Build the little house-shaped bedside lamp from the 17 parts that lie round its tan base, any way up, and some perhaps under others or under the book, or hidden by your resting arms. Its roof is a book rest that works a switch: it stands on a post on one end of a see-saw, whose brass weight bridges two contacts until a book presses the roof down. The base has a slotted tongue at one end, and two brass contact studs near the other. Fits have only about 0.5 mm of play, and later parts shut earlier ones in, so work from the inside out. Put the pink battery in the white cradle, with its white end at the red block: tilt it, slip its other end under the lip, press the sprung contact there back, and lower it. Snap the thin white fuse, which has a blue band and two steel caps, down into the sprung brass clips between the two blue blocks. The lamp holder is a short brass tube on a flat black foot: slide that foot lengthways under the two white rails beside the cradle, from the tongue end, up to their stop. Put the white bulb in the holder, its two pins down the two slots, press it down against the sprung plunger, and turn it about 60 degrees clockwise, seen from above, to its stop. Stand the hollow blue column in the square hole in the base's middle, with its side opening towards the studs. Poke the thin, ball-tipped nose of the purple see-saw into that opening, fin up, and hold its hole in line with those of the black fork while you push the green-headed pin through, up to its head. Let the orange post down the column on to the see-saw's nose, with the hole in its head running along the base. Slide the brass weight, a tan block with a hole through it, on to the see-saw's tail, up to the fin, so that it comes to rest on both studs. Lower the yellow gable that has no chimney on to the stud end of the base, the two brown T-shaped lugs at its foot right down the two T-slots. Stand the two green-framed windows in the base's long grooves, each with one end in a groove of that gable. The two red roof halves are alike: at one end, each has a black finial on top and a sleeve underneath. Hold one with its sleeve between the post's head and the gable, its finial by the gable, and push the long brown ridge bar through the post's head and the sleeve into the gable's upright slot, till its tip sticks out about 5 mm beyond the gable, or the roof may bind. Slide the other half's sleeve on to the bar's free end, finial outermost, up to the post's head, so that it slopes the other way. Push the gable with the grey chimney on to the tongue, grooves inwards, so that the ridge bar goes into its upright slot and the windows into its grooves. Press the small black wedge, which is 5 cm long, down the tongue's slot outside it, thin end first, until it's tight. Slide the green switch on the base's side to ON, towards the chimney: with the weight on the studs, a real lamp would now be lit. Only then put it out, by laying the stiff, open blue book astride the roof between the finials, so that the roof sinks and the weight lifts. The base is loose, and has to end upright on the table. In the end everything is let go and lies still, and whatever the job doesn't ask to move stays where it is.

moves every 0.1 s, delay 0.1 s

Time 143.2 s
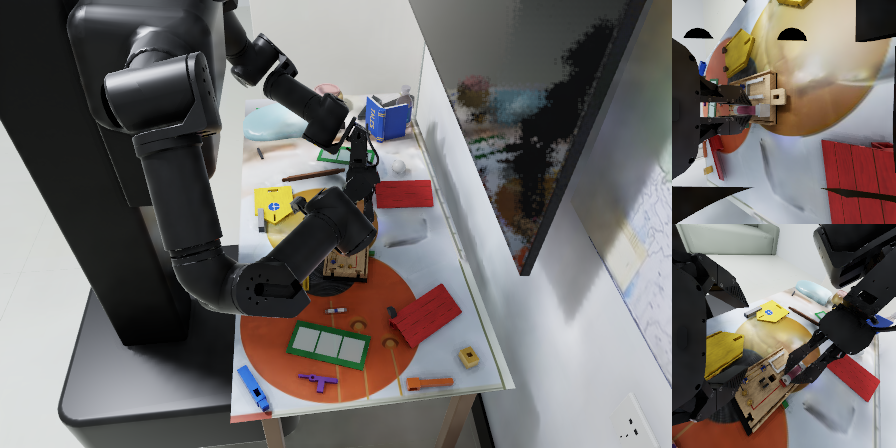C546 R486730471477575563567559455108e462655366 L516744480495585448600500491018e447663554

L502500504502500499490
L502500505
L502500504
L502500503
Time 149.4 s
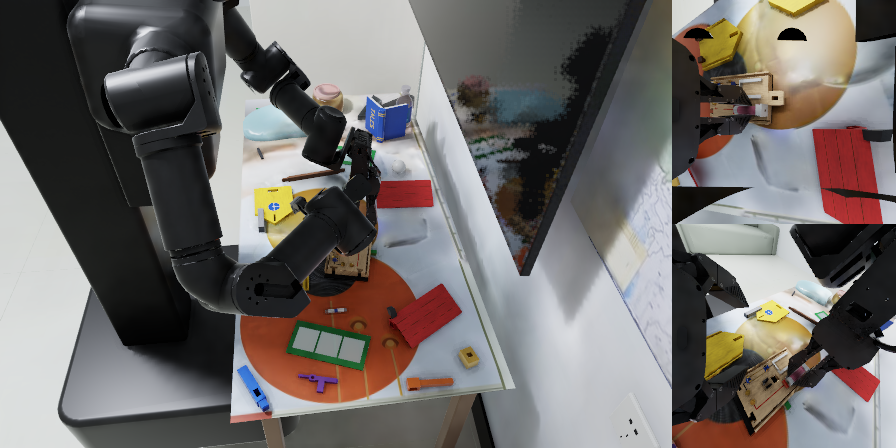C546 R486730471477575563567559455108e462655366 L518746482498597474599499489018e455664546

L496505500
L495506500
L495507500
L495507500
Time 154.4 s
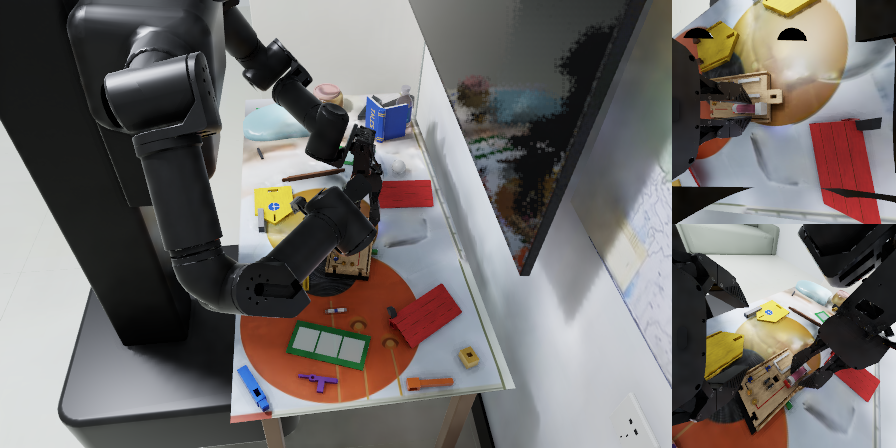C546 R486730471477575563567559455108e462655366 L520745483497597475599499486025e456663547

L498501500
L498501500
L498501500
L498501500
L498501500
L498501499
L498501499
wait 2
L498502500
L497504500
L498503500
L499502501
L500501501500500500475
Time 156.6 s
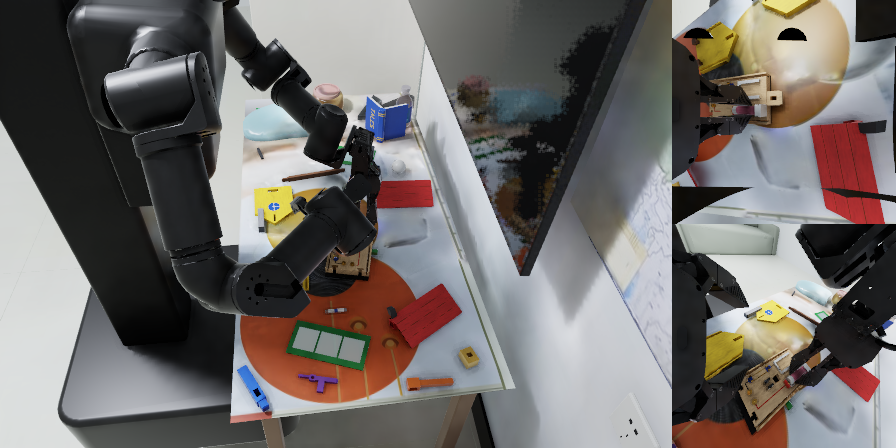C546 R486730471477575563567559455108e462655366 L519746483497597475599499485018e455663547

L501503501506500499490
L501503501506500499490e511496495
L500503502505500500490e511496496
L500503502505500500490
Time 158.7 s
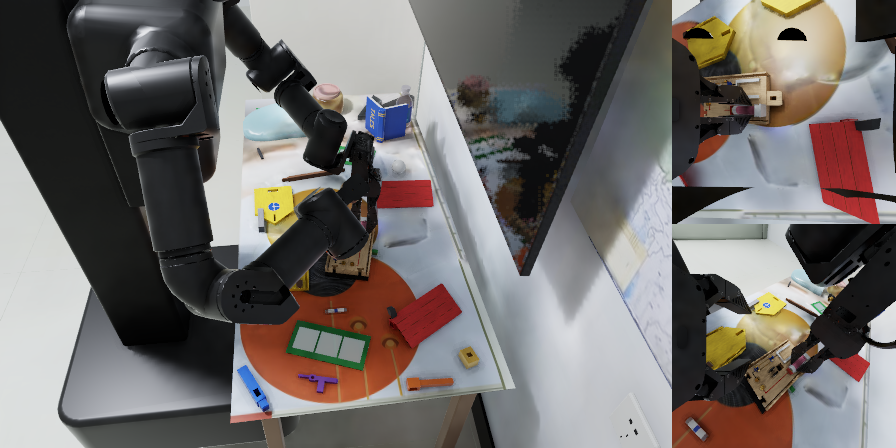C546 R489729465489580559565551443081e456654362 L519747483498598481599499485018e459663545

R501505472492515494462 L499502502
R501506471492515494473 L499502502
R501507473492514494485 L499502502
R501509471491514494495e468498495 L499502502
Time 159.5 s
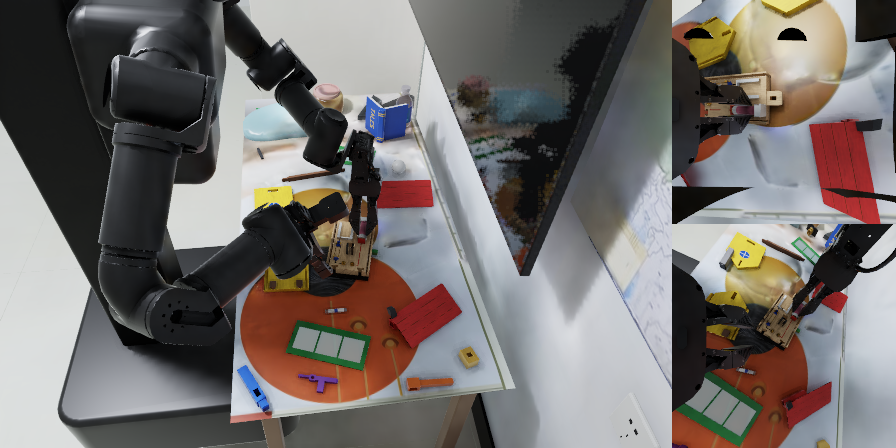C546 R495735440532589531537518409036e432651354 L519747483498598481599499485018e459662546

R500511476493514494500 L499502502
R500511479494512495500 L499502502
R498510484495509497500 L499502502
R498509488496507498500 L499502502
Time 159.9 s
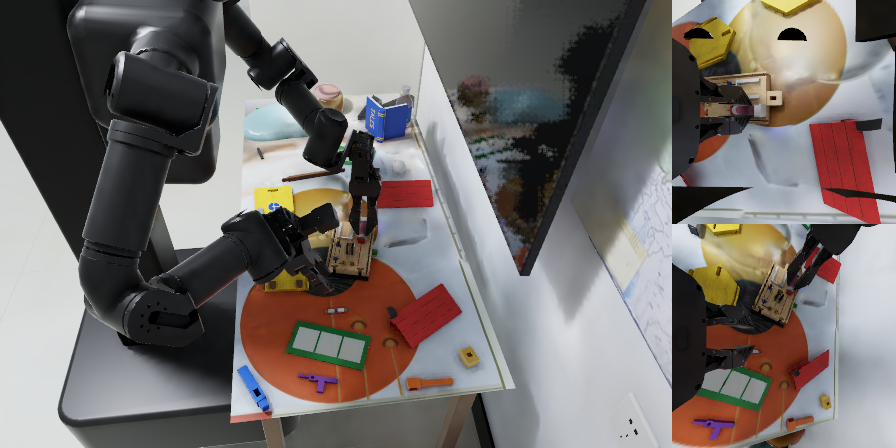C546 R497738432543588518523508403036e424651356 L519747483498598481599499485017e459662546

R499509491497505498500 L499502502
R499509492498504499500 L499502502
R499507493498504499500 L499502502
R499506494498503499500e491503507 L499502502
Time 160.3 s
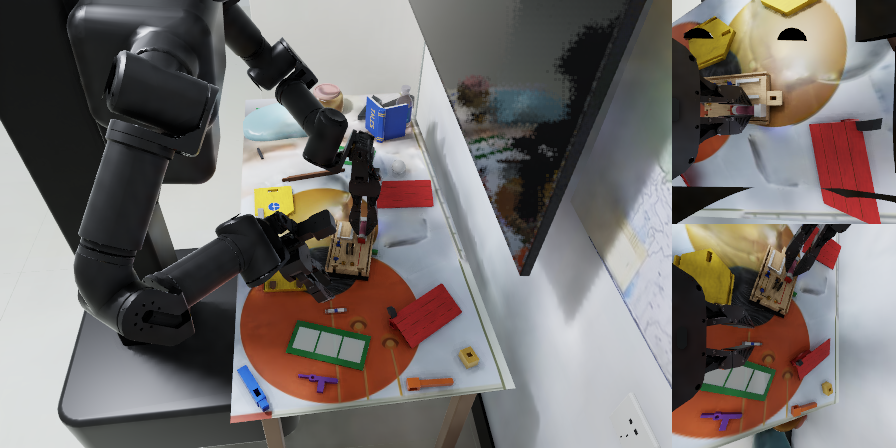C546 R498741428547588511516504401036e421652358 L519747483498598481599499485017e459662546

R498506496498503499500 L499502502
R499506494498503499500 L499502502
R499505494499503499500 L499502502
R499504496 L499502502
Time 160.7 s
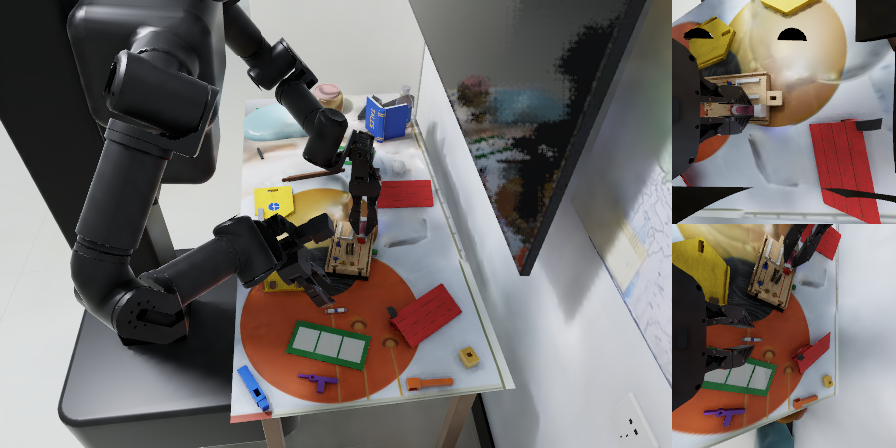C546 R498743426549587507512501401036e419653360 L519747483498598481599499485017e459662546

R498503499 L499502502
L499502502
L499502502
L499502502
L499502502
L499502502
L499502502
L499502502
L499502502
L499502502
L499502502
L499502502
L499502502
R505508500 L499502502
R509514500 L499502502
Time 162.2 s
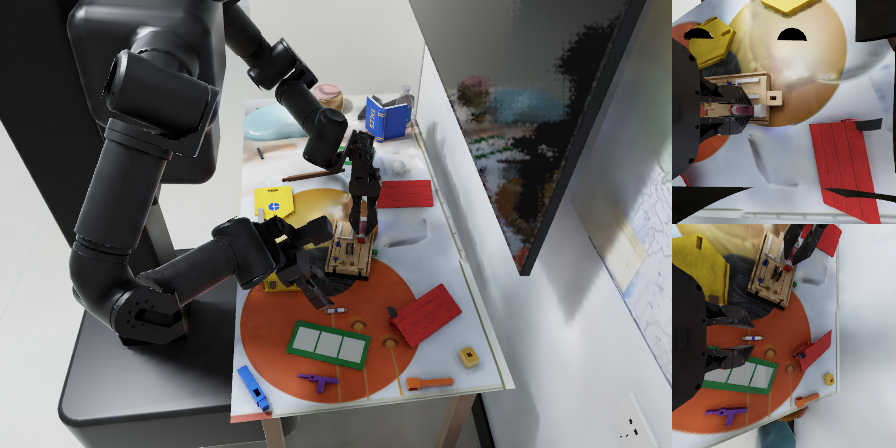C546 R498744426549587506511501401036e418654361 L519747483498598481599499485018e459662546

R509510499 L499502502
R509508499499500499500 L499502502
R508509500 L499502502
R507508501 L499502502
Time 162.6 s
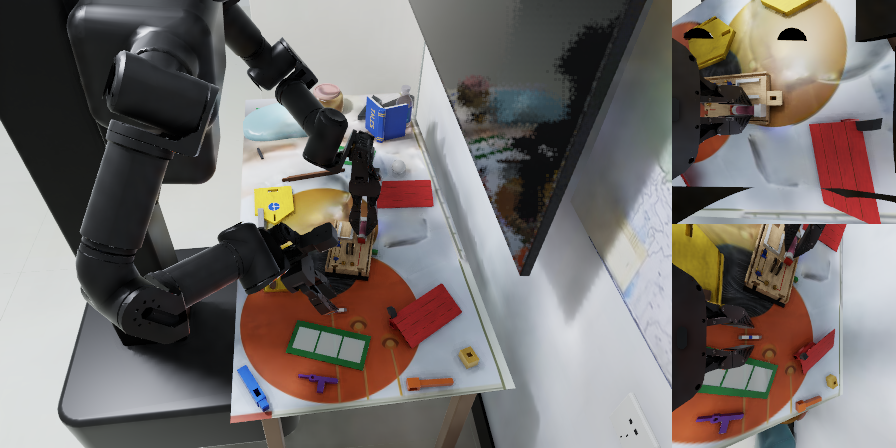C546 R500749425549587506511500401036e420656363 L519747483498598481599499485018e459662546

R507506500 L499502502
R506505500 L499502502
R505502500 L499502502
R504502500 L499502502
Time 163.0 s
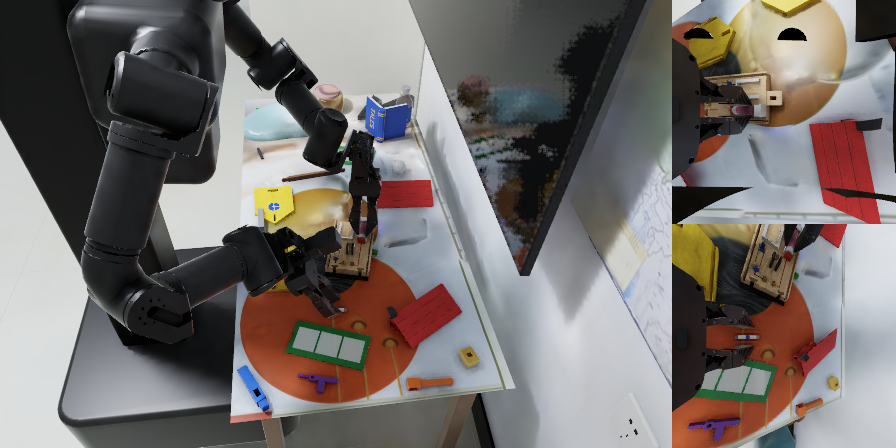C546 R502752425549587505511500401036e421657364 L519747483498598481599499485018e459662546

R504503500 L499502502
R505503500 L499502502
R505503501 L499502502
R504501500 L499502502
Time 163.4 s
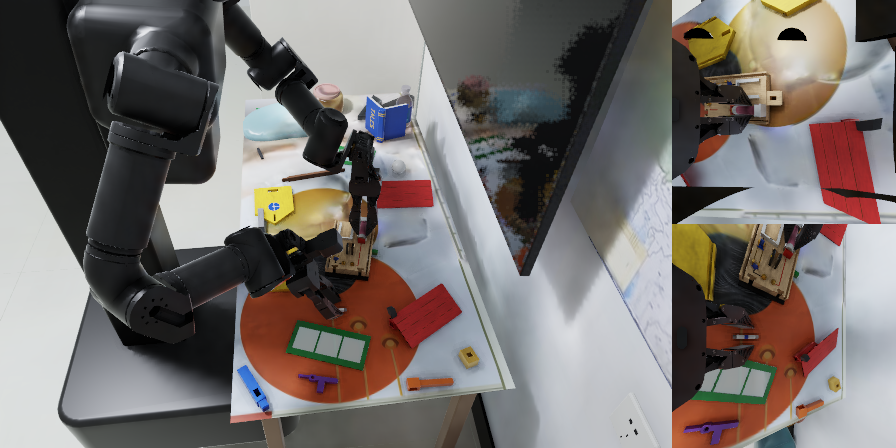C546 R503753425549587505511500401036e421657365 L519747483498598481599499485018e459662546

R502500500 L499502502
R502499500500500500465 L499502502
R502499500500500500465 L499502502
R502499500500500500475 L499502502
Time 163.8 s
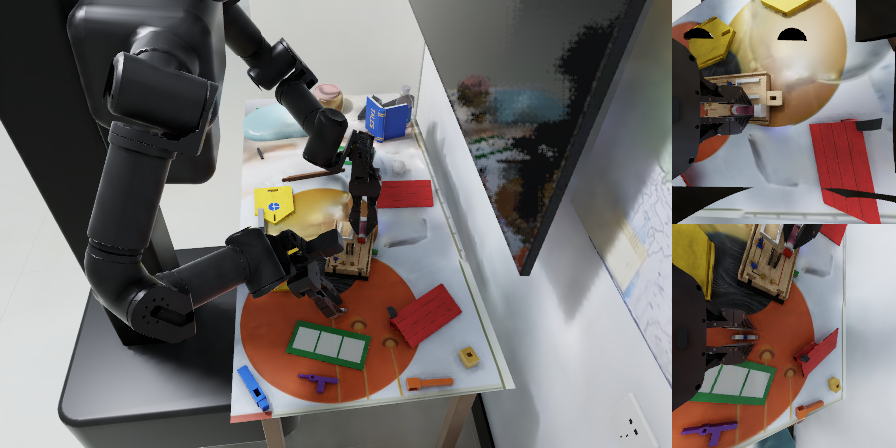C546 R503753426549587506511500401017e422658365 L519747483498598481599499485018e459662546

R501500499499500500493 L499502502
R501500499499500500493 L499502502
R501500500500500500493 L499502502
L499502502
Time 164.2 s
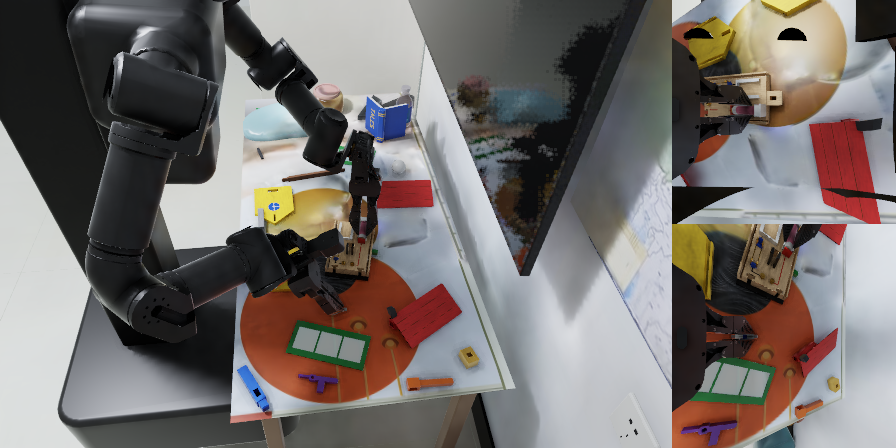C546 R504753426549587505511500401008e422658365 L519747483498598481599499485018e459662546

L499502502
L499502502
L499502502
L499502502
L499502502
L499502502
L499502502
L499502502
L499502502
L499502502
L499502502
L499502502
R500496500 L499502502500500501515
R500492500 L499502502500500501515
R500485500 L499502502501500500513
R499481500 L500500500501500500506
R500477500 L500496500
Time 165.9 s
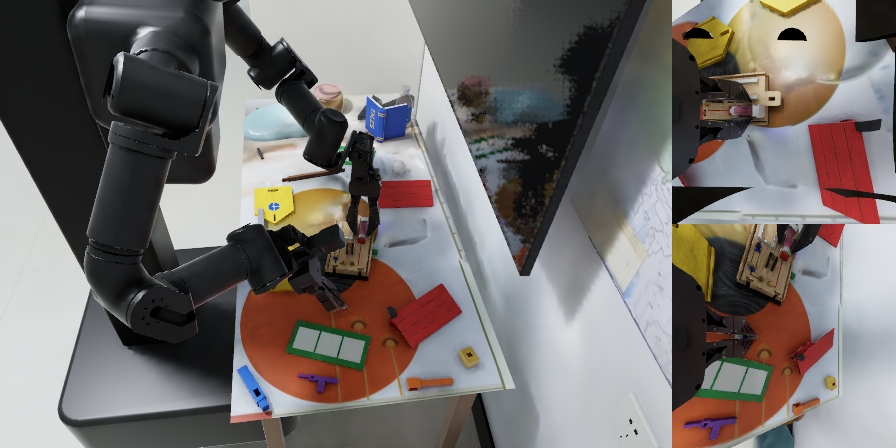C546 R504749426549587505511500401008e422657364 L519748484498598481599499485030e459662546

R500476500 L499491501
R500479509500492499493 L500483502
R499483518500485500493 L502478504
R500488522500482500493 L504470505
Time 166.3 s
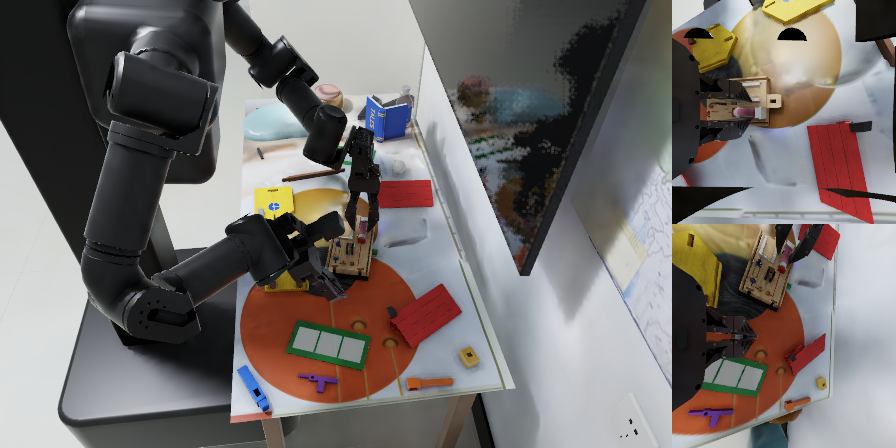C546 R503741428548587509518499402008e424655361 L518744484497598481599500485031e460661548

R502491523500482499493 L503465506
R502494519500484499493 L491471498496504497500e501487524
R502495518500486499493 L477480490492508496500e489490529
R502496514500489499493e510501500 L472487491492508497500
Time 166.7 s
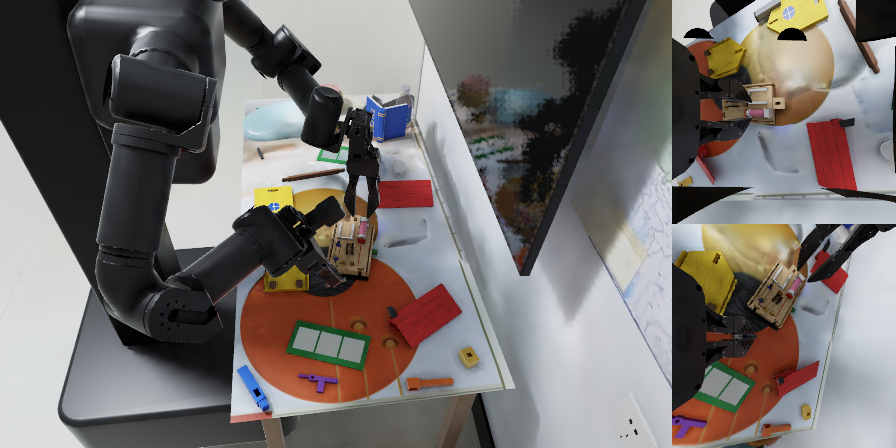C546 R503738436545587520541500409008e431654358 L516732485498598478598497482032e460657555

R501497515500488499493 L469492488491509497500
R501497516500487500493 L467494487491509497500
R501497515500489499493 L468496488492508498500
R502497515500489499493 L469496487492509497500
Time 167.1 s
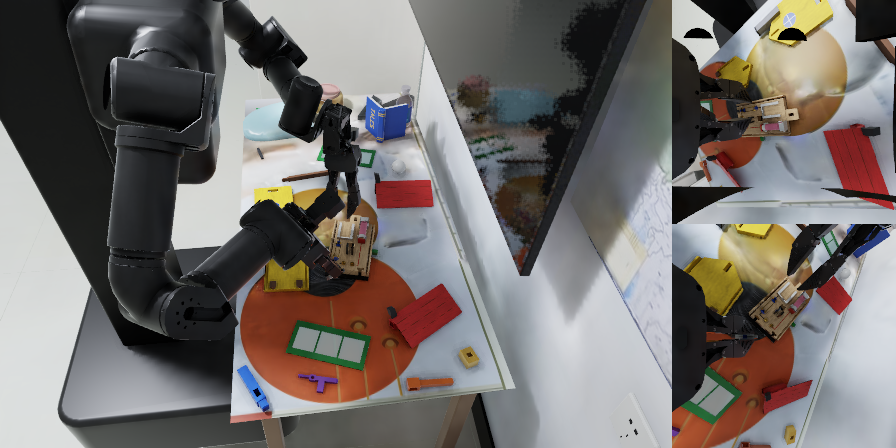C546 R503738442540587528557500418008e437654357 L504729480499594466595490470032e451655564

R499498516500487500493 L467497487491509497500
R503497513500488499493 L468498488492508498500
R502499513500488499493 L469499488492509498500
R501500515500487499493 L467499486491510497500
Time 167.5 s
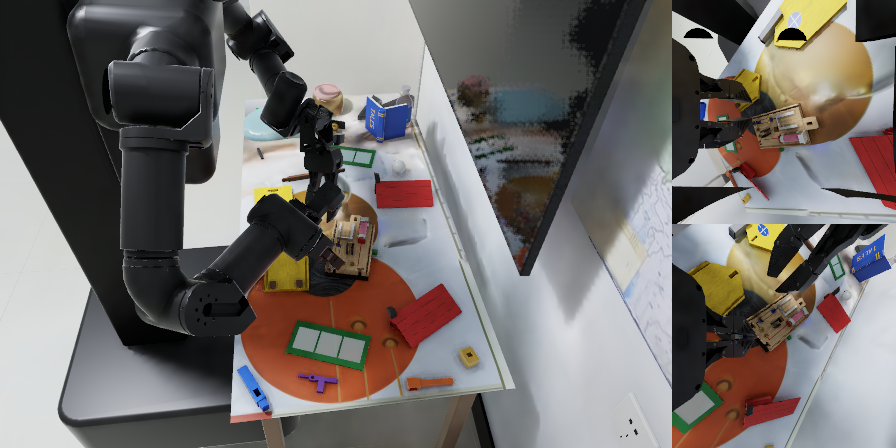C546 R503737449534587536572501430008e444654358 L490728474499589454589480459032e442653571

R501499514499489499493 L467501489492508498500
R501499513499489499493 L467501489492508498500
R501500517500487500493 L466502487491510497500
R501500514500488500493 L467503489492509498500
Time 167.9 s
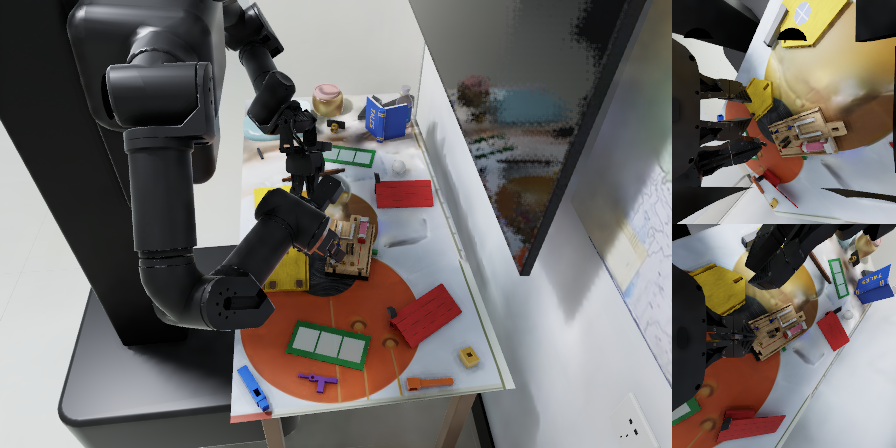C546 R502737454528587540581500442008e450654359 L479728470497583444583471452032e437650575

R502500514500488499493 L468508490493508498500
R501501514500488499493 L470511490493508497500
R501501512500490499493 L471512492494507499500
R501500508500494499493 L482508496497504500500
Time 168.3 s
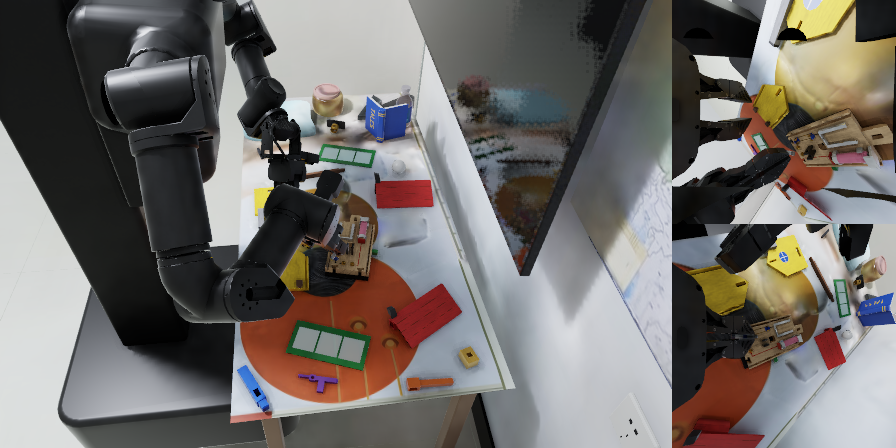C546 R502738460521587544590500457008e457653360 L467730464493576436575462446032e433648577

R500500513500491500493 L493504499
R500501517500487500493
R502501515500489499493
R502503511500492499493e509501506
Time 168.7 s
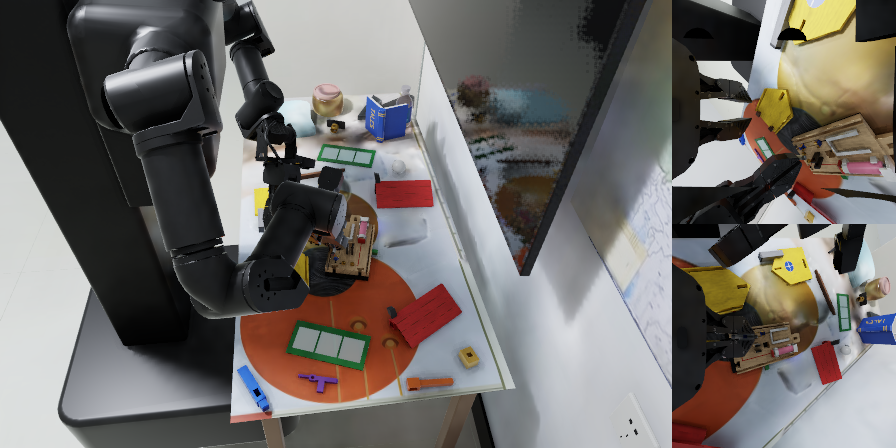C546 R502739465514587547596500471008e463653363 L464732464491575435574461445032e432648577

R500504510501493499493
R500503509501494499493
R499503507500495500493
R500503508500495500493
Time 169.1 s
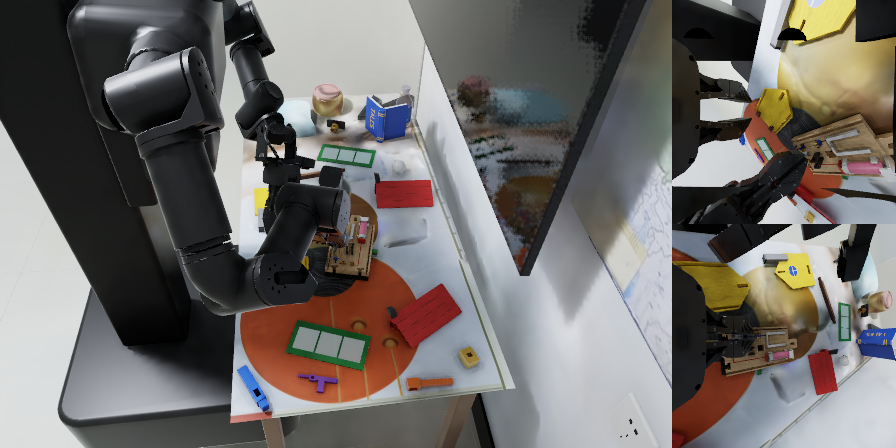C546 R502740468510587548598500479008e466653365 L464732464491575435574461445032e432648577

R500503508500495499493
R500502507500496499493
R500501505
R501500503
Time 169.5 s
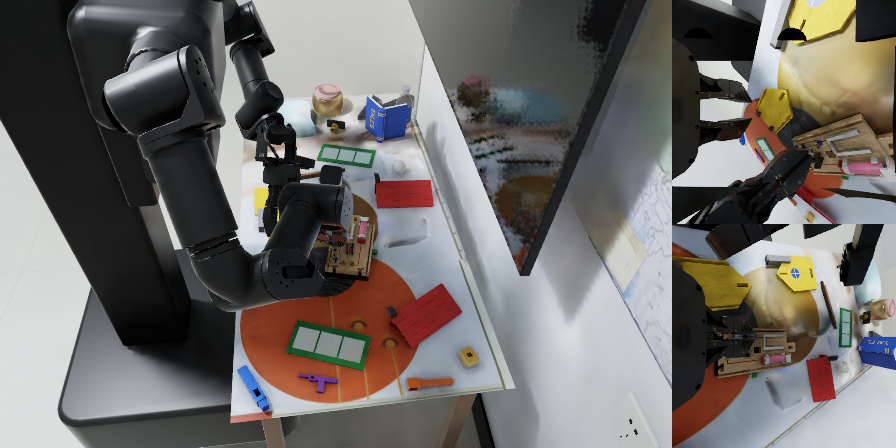C546 R502741470508587548599500484008e468653366 L464732464491575435574461445032e432648577

hold
R499499502
R499499502
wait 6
R500503500
R501506499
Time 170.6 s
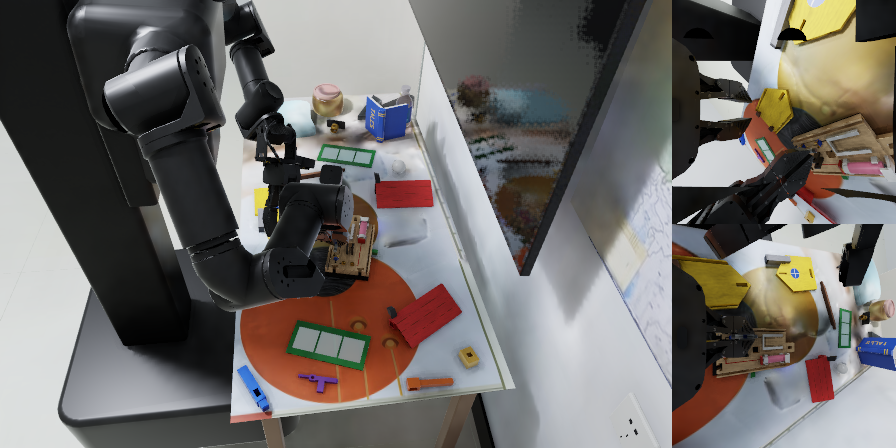C546 R502741470508587549599499485008e469653367 L464732464491575435574461445032e432648577

R500508497
R500509497
R499506498
R499503498
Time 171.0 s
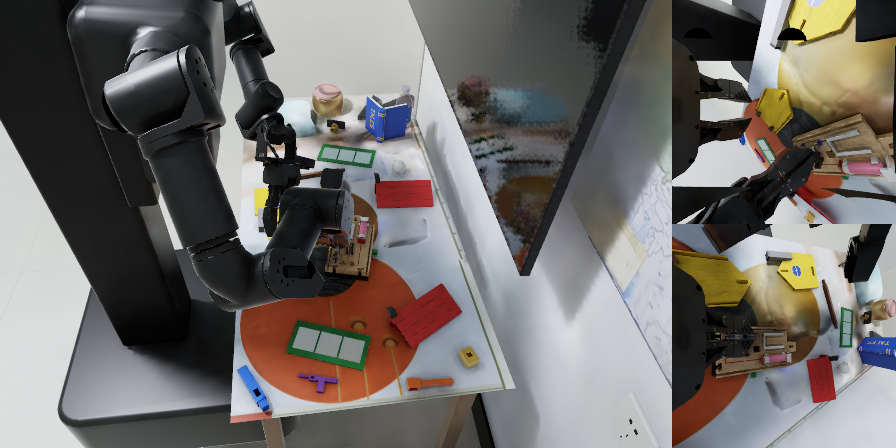C546 R503744470508587549599499485008e468653367 L464732464491575435574461445032e432648577

R499502499
R499504499
R499505499
R498505499
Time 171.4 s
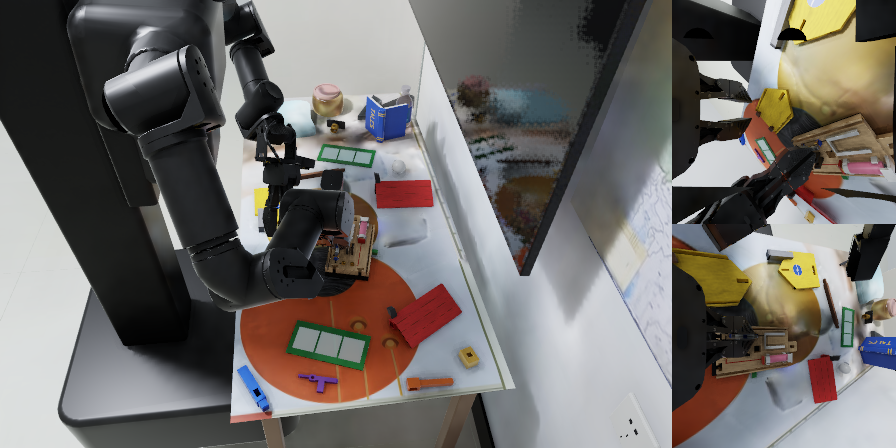C546 R503745470508587549599499485008e468653367 L464732464491575435574461445032e432648577

R499505499
R499505499
R499506499
R499505499
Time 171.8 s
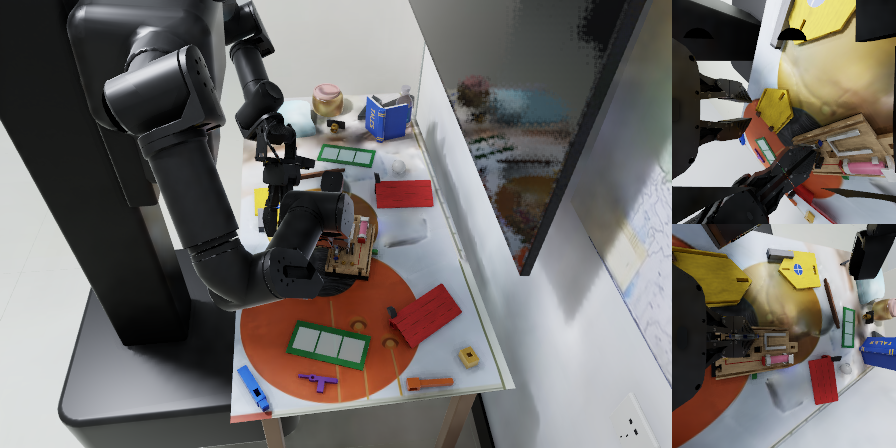C546 R502746470508587549599499485008e468653367 L464732464491575435574461445032e432648577

R499505499
R499504499
R499503499
R500502499
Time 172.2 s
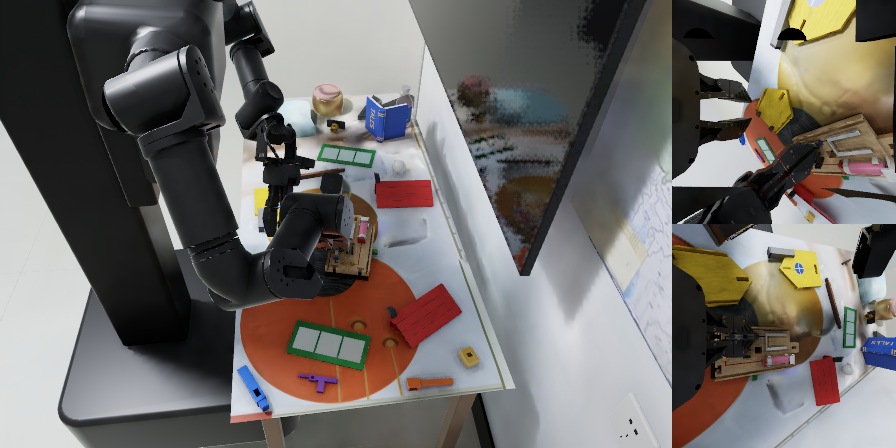C546 R502747470508587549599499485008e468654368 L464732464491575435574461445032e432648578

R500502499
R499502499
R499502499
R500502499
R500502498
R499502498
R499502499
R499502498
R499502498
R499502498
R499502499
R499502499499500500514 L503497514501508498519
R499502498499500500510 L506493528502515497519
R500502498500500500508 L515497539504517495515
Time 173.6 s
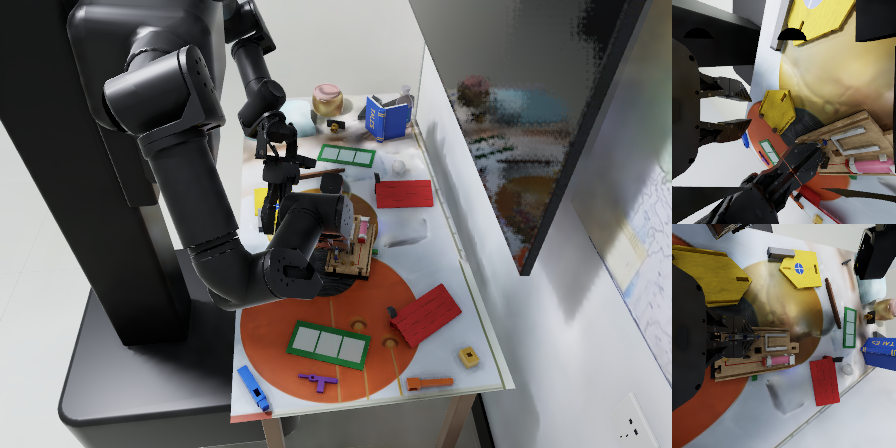C546 R502747470508587549599500485012e468654368 L463731466486575436569461439040e434646579

R502502497 L516498537503517495506
R502498495 L515500537503517496500
R501494493 L516501538504517495500
R500487489 L516501538504517495500
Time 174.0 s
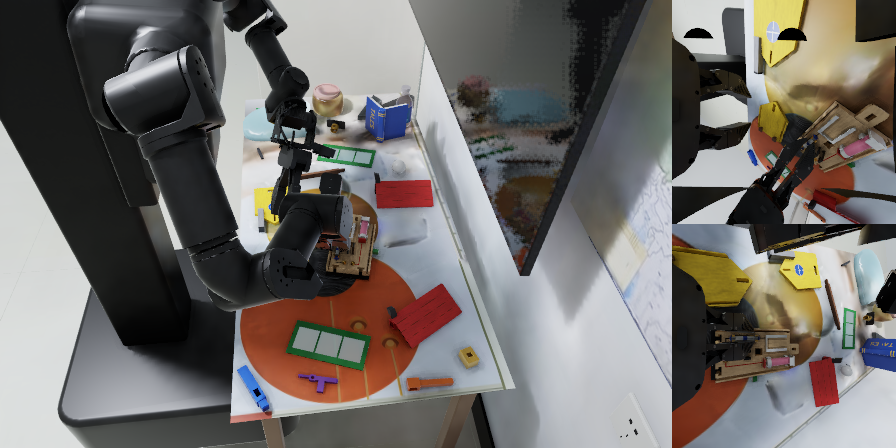C546 R502746470508587549599499485016e468653367 L466730481474578444548460422050e440640583

R499482488 L515501538503517496500
R499476484 L516502537503517496500
R498471482 L515502536503517495500
R499482487 L514502535503517495500
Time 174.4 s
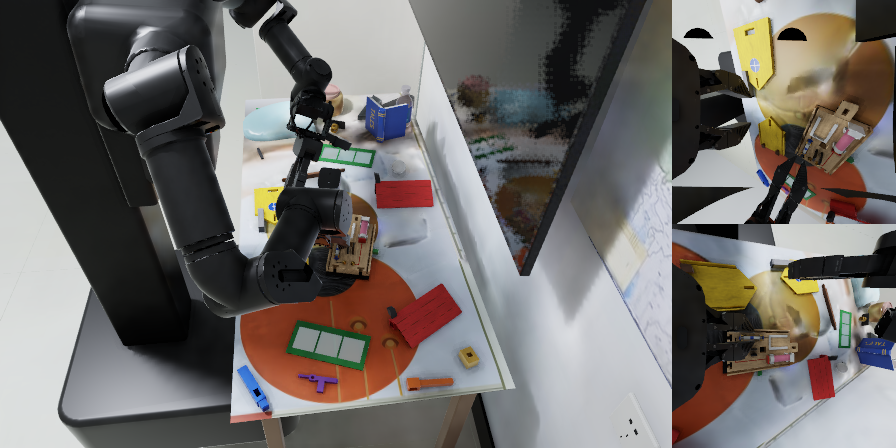C546 R501738465508587549599500485017e468650362 L470730495465582455523461411050e446637583

R500495495 L513502536504517496500
R499501498 L514502535503517496500
R499501498 L514502535503517496500
R499501498 L513501534503517496500
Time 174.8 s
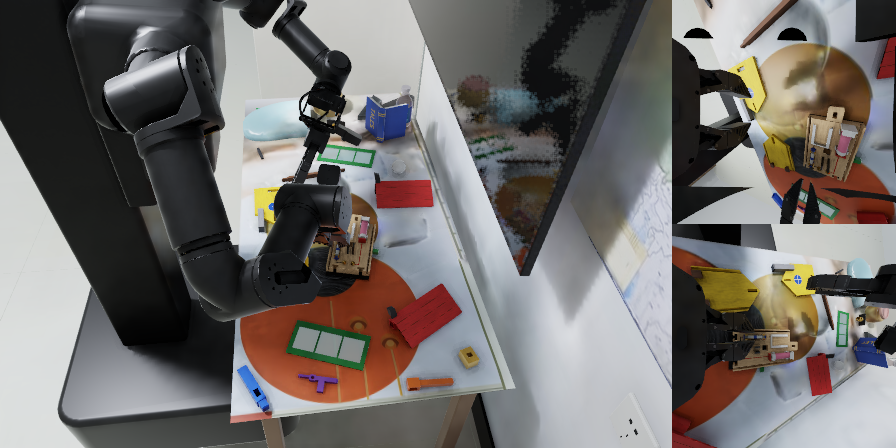C546 R501735463508587549599499485017e467647359 L473732510459586468497464407051e453636581

R499501498 L513501533503517496500
R500501498 L514501534502517496500
R500501498 L515500533502517496500
L514499532502517496500e515487499
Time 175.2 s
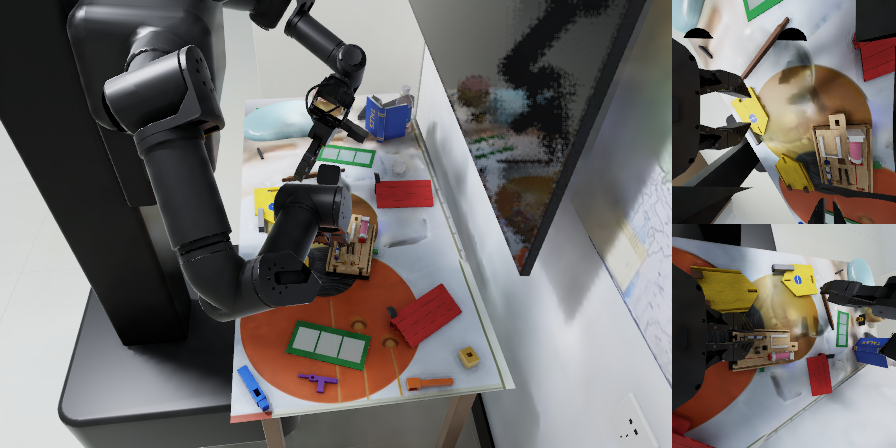C546 R501735463508587549599499485017e467647359 L476733525457589483470469410051e459635578

L514499531502517496500e514483501
L512499534503518496500
L510499532503518496500
L508499530502518496500
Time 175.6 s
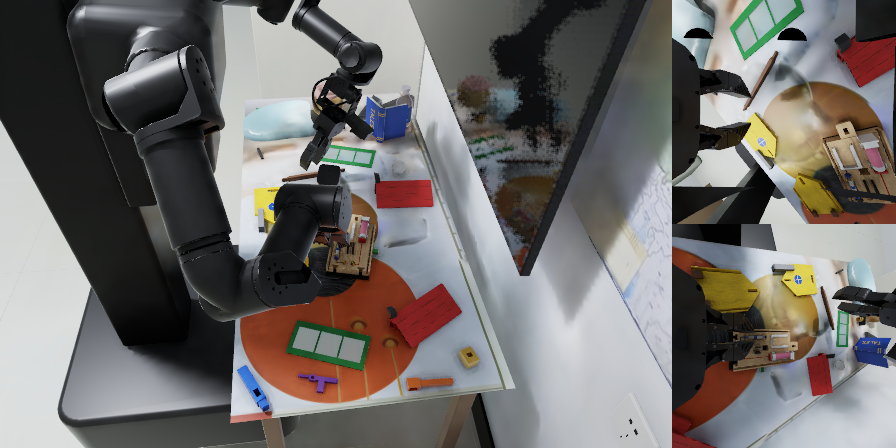C546 R501735463508587549599499485017e467647359 L481734539459591498447474419051e463630578

L508500532502518496500e507473508
L508501533502518497500e508471508
L508501537503519497500
L507501535503518497500
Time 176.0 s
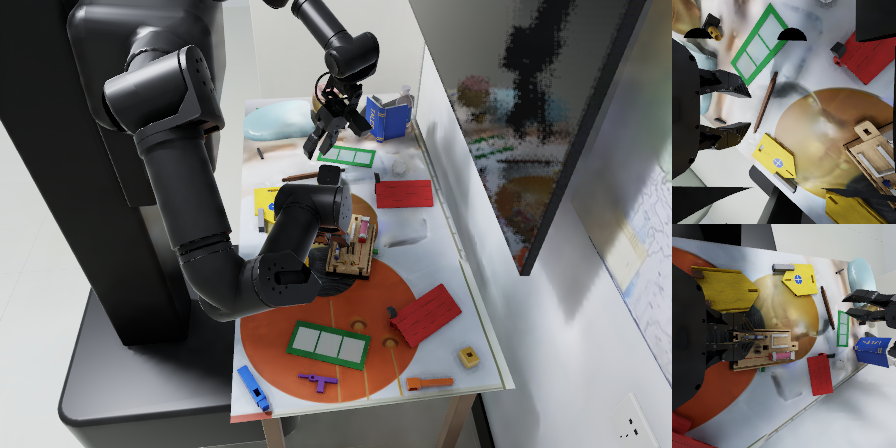C546 R501735463508587549599499485017e467647359 L485735553465593511426480436051e465621581

L506502534503518497500
L507502533503518497500
L506502533502518497500
L507503533502518497500
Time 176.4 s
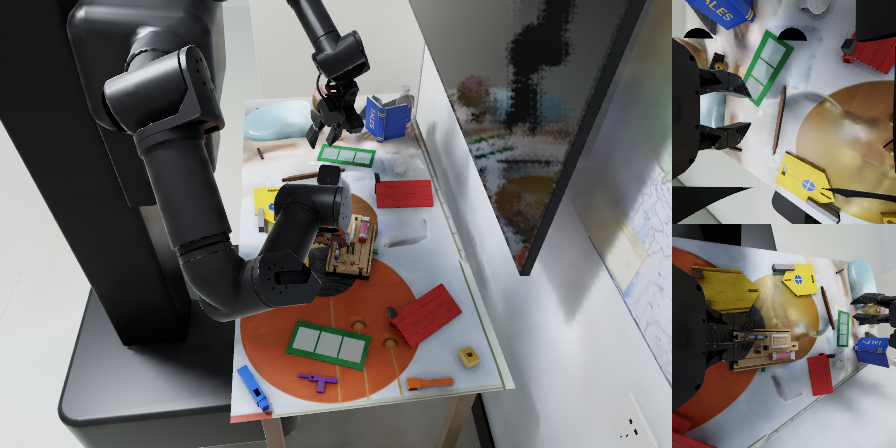C546 R501735463508587549599499485017e467647359 L489736567475594523410486458051e464615584

L506503534502517497500
L506503533502517497500
L506503534503517497500e493487506
L506504534503517497500e493488505
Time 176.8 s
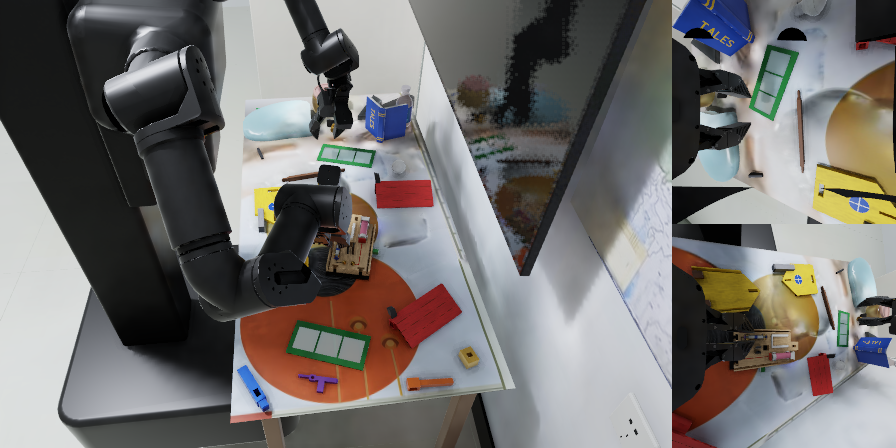C546 R501735463508587549599499485017e467647359 L493738582488594532401493486051e460610587

L508503536503517497500
L506504534502515497500
L506504529502513497500
L504503523502510498500
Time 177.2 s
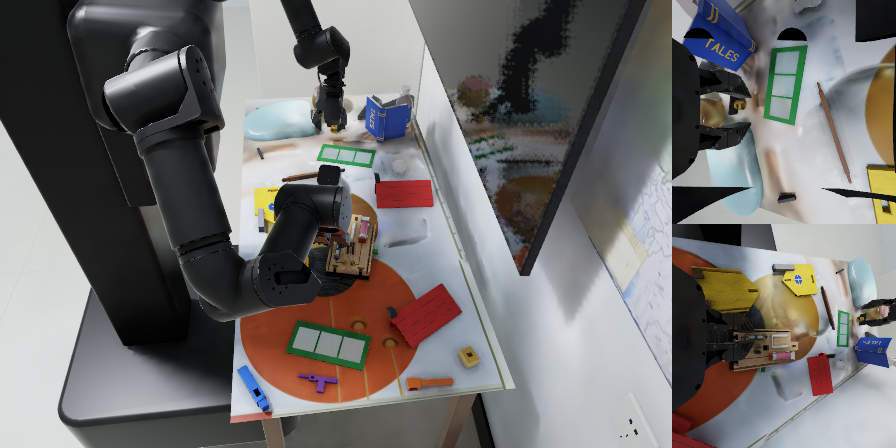C546 R501735463508587549599499485017e467647359 L496740595501593537401497510051e457608589

L502501512501505499500
L503502510500504499500
L505503510500505498500
L503503512501504498500
